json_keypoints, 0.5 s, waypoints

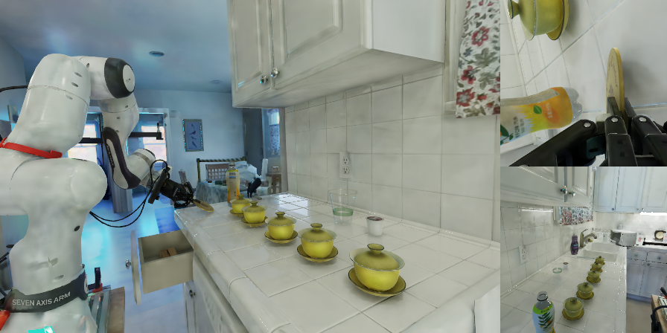R 425 406 44, 76 -41 -50, -44 24 -87, 6. Camera 149 -623 280, 47 88 -9, 88 -47 -5
{"arm": {"points": [333.6, 454.9, 104.0, 430.9, 402.6, 55.2, 419.6, 408.7, 33.0]}}

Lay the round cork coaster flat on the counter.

{"arm": {"points": [315.6, 460.6, 93.2, 416.4, 407.2, 50.7, 398.6, 416.4, 16.0]}}
